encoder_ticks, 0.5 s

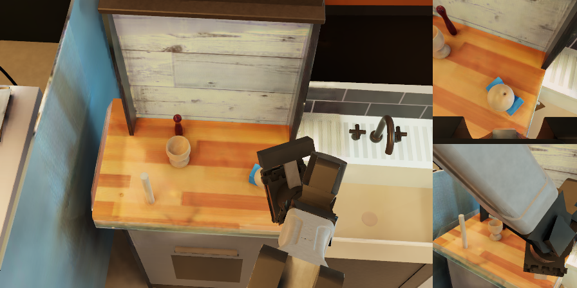R joints -18 79 28 -2 -27 -31, 290 -33 51, 66 26 -70, 38 -92 1, 25. Camera -128 63 1017, 48 3 -88, 5 -100 0
1846,2943,2371,2026,1742,1695,25

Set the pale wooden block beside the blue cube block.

1840,3024,2362,2123,1763,1726,17
